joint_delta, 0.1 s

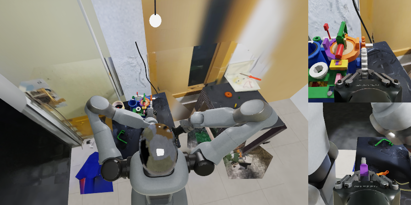R joints -97 -47 35 136 70 16 -25, 223 -57 151, -9 75 -66, 99 14 2, 21. L joints 143 70 -84 -120 -133 -27 -70, 503 8 98, 77 -5 -63, -8 -100 -1, 15. Camera -173 16 1247, 54 -3 -84, -8 -100 -2

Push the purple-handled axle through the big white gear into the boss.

R465497513474462486554482 L500500500500500500500485
